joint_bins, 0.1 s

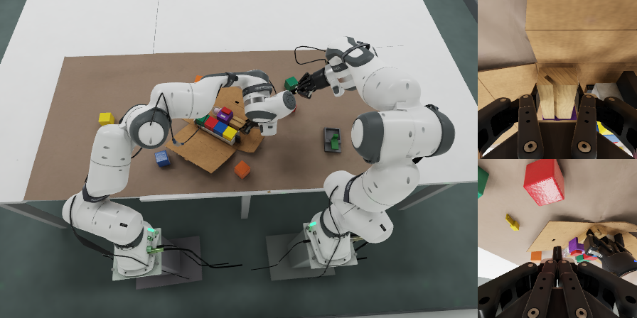R joints -62 -1 56 -129 57 118 62, 533 -286 149, 12 70 -70, -98 17 0, 0. L joints -25 51 -52 -83 62 90 40, 449 -72 24, 26 43 -86, -83 56 3, 45. Camera -234 -6 1111, 43 -3 -90, -5 -100 1

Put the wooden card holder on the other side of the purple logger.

128 128 128 128 128 128 128 0 129 128 127 128 128 128 128 13
